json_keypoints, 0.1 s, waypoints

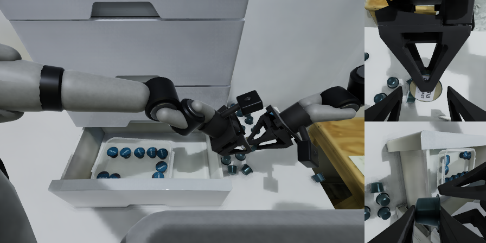R 342 -123 221, -7 66 -75, 1 75 66, 26. L 343 -96 228, 0 -79 -61, -100 -3 3, 53. Base. Camera 64 61 589, 70 0 -72, 0 -100 0
{"right": {"points": [350.0, -201.5, 311.5, 341.7, -140.0, 206.3, 342.1, -105.5, 236.4]}, "left": {"points": [343.1, -0.9, 301.6, 307.1, -97.0, 229.5, 379.7, -94.8, 227.0]}, "base": [0.0, 0.0, 0.000]}

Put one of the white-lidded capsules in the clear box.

{"right": {"points": [349.7, -201.6, 311.3, 341.5, -139.4, 206.7, 342.0, -106.7, 235.1]}, "left": {"points": [343.5, -4.2, 298.3, 309.4, -100.3, 226.4, 377.5, -98.3, 223.8]}}
